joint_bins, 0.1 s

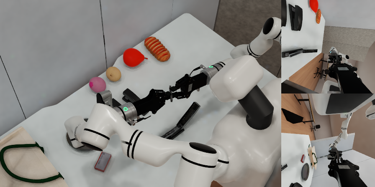R joints 46 89 -11 51 -131 -89 -61, 301 -16 277, 16 97 18, 16 -20 97, 23. L joints -67 -77 -158 55 -46 86 223, 300 12 284, -16 -97 -17, 16 -20 97, 8. Camera -230 621 1426, 43 -39 -82, -68 -74 0

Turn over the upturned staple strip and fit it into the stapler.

128 128 128 128 128 129 128 0 128 128 128 128 128 128 128 0
